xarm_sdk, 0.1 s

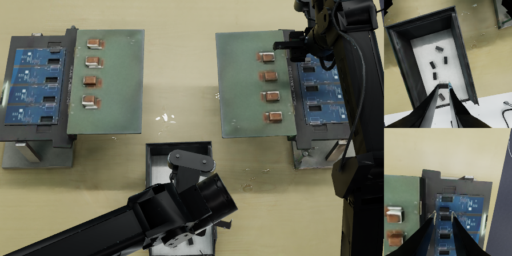R 527 -269 144, 33 0 -94, 1 -100 0, 29. L 208 -8 129, 33 -6 -94, -25 -97 -2, 19. Camera 2 -23 958, 41 0 -91, -2 -100 -1
right.set_servo_cartesian([527.4, -269.0, 143.6, 179.9, -19.2, 0.3])
right.set_gripper_position(285)
left.set_servo_cartesian([207.5, -7.5, 128.6, -178.8, -19.5, -14.9])
left.set_gripper_position(186)

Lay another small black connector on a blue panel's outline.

right.set_servo_cartesian([505.5, -247.6, 162.4, 180.2, -17.3, -2.7])
right.set_gripper_position(292)
left.set_servo_cartesian([242.2, 26.9, 161.8, -178.4, -19.0, -13.8])
left.set_gripper_position(64)
